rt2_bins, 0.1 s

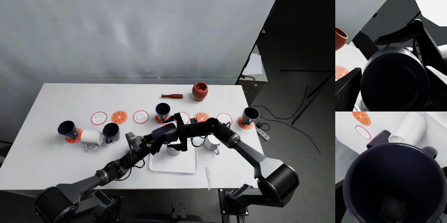R 256 8 237, 20 77 -60, -85 -17 -50, 99. L 244 44 244, 61 -78 13, -62 -36 70, 72. Camera -94 26 952, 55 -2 -84, -4 -100 0

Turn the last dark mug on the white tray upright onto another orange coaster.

0 128 128 128 128 128 128 10 128 128 128 128 128 128 177
